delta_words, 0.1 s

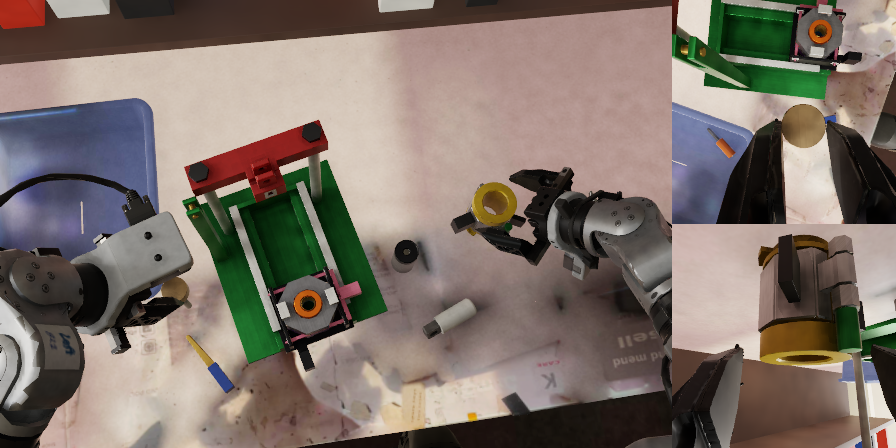R 191 830 259, -56 72 40, -57 0 -82, 71. L -153 674 129, 44 88 20, 46 -3 -89, 24. Camera 899, 0 96 27, 100 0 0

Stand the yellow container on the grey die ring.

R left 2 down 4 away 2 tipaway 0 open 2 L right 0 tipaway 0 close 24
